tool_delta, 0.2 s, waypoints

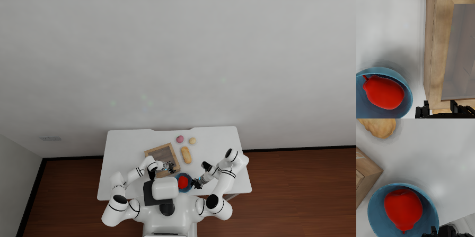R 148 1420 290, -31 95 -7, 85 25 -46, 23. L -3 1398 420, 41 89 21, -35 -6 94, 41. Camera 1523, 2 85 52, 100 -2 0

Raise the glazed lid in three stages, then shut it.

R500501498500500500501 L499499502500500499499
